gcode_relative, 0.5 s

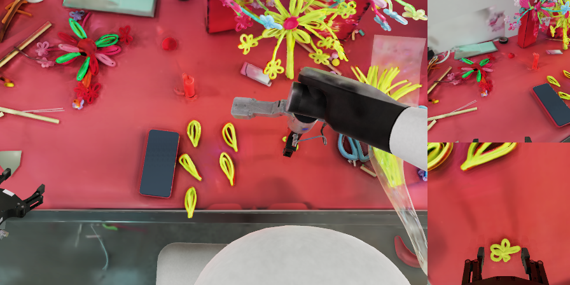R 428 -99 32, 0 1 -100, 98 -17 0, 55. L 257 449 200, 75 -28 -60, -36 -93 -2, 69. Camera 115 63 1138, 26 2 -97, 6 -100 0

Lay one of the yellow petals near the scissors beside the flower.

T1 G91 G1 X-60.7 Y87.0 Z13.9 A-0.6 B0.0 C39.3 S39.8
